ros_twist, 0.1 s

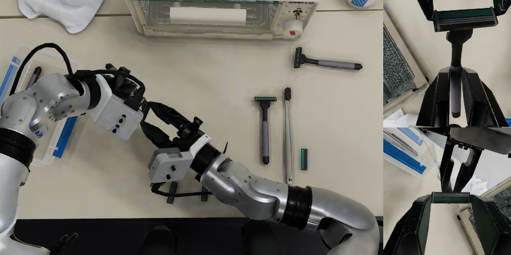R 296 88 101, 64 76 -10, 59 -41 70, 38. L 347 122 83, 25 -47 -85, -64 58 -51, 11. Camera 150 -6 842, 17 4 -99, -2 -100 -4

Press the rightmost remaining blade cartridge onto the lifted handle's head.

right_twist: {linear: {x: 0.011, y: 0.001, z: -0.010}, angular: {x: 0.00, y: 0.00, z: 0.00}}
right_gripper: {position: 0.000}
left_twist: {linear: {x: -0.003, y: -0.004, z: -0.001}, angular: {x: 0.00, y: 0.00, z: -0.03}}
left_gripper: {position: 0.000}
